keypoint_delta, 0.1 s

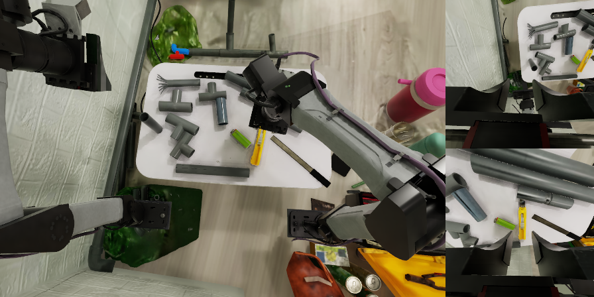R 102 627 202, 4 97 25, 97 3 -25, 44. L -292 448 249, 10 90 42, 98 -3 -18, 54. Camera 712, -3 98 22, 100 3 0

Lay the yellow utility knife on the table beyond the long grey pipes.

R497518500509500500499498501 L492476485492498518481495505
